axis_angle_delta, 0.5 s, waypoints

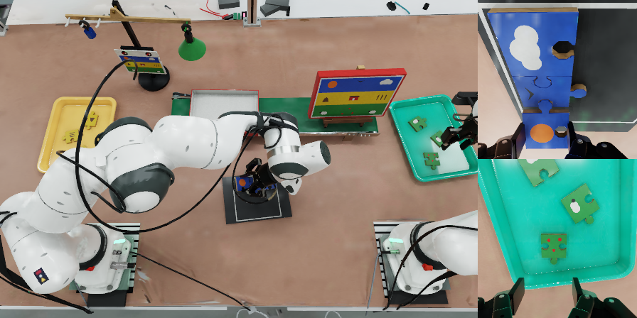R 305 -668 130, -21 1 -98, -2 -100 -1, 60. L 211 41 36, -6 65 -76, -99 -10 -1, 50. Camera -39 29 1042, 32 3 -95, -1 -100 -3

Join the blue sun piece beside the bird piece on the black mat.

right position: 0.0 -0.1 0.0; rotation: -0.93 -0.03 -0.37 0.4; gripper: 6.1
left position: 0.0 0.3 0.1; rotation: -0.97 -0.13 0.19 2.8; gripper: 1.0
